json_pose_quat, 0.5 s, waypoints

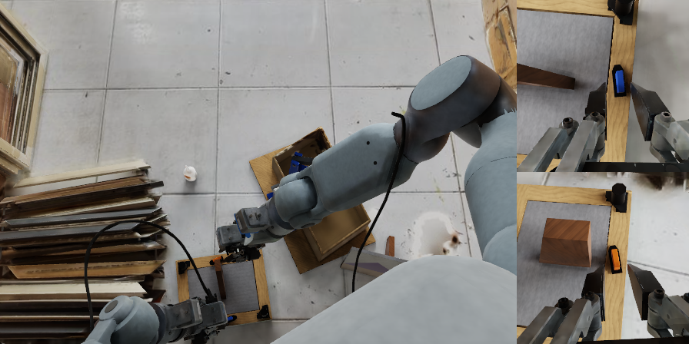R 359 -30 51, 12 54 -83, 97 -23 0, 23. L 239 35 39, -13 -48 -87, -96 27 0, 23. Camera 105 27 1190, 32 -18 -93, -50 -87 0
{"right": {"position": [0.359, -0.030, 0.051], "rotation": [0.180, -0.750, -0.596, -0.225], "gripper": 0.023}, "left": {"position": [0.239, 0.035, 0.039], "rotation": [0.205, 0.584, -0.769, 0.158], "gripper": 0.023}}

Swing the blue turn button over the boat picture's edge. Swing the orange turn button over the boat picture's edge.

{"right": {"position": [0.362, -0.021, 0.038], "rotation": [0.178, -0.755, -0.589, -0.226], "gripper": 0.022}, "left": {"position": [0.237, 0.034, 0.035], "rotation": [0.206, 0.584, -0.769, 0.156], "gripper": 0.003}}
